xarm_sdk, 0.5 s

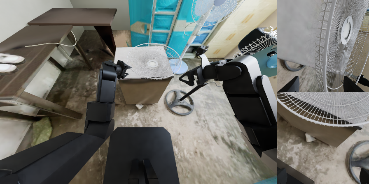R 490 -229 182, 52 31 -79, 50 -87 -1, 80. L 623 90 88, 55 -58 -59, 40 -44 81, 50. Base. Camera 220 24 486, 50 -1 -87, -1 -100 0
right.set_servo_cartesian([490.0, -229.0, 182.0, -179.3, -37.6, 29.5])
right.set_gripper_position(677)
left.set_servo_cartesian([623.4, 90.1, 87.9, 126.3, -0.8, 42.9])
left.set_gripper_position(423)
base.move(0.0, 0.0, 0.0)

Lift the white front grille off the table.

right.set_servo_cartesian([489.9, -229.1, 181.9, -179.2, -37.6, 29.4])
right.set_gripper_position(675)
left.set_servo_cartesian([658.8, 52.2, 43.2, 128.1, -0.9, 42.0])
left.set_gripper_position(421)
